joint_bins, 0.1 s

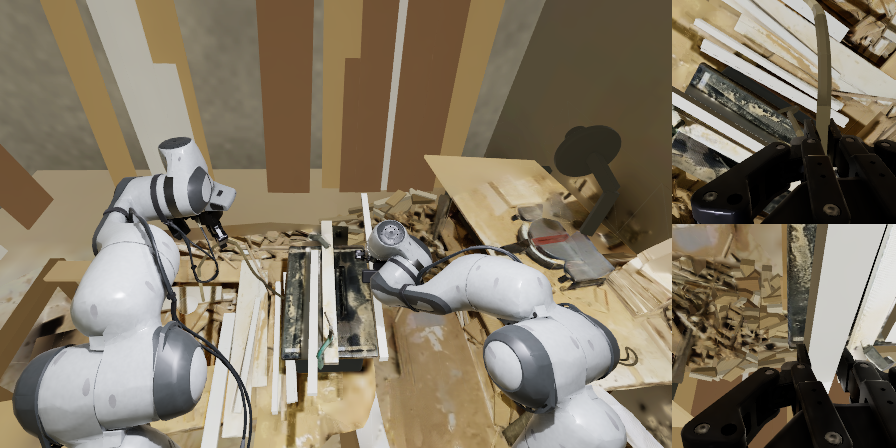R joints -16 20 37 -114 -41 152 47, 665 -76 232, 47 4 -88, -8 100 0, 24. L joints -24 0 33 -104 -5 105 61, 566 378 386, 4 -7 -100, 76 65 -2, 10. Camera -73 36 1136, 70 1 -71, 5 -100 3

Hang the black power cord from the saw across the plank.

131 130 127 130 126 126 131 0 133 128 131 127 132 128 121 0
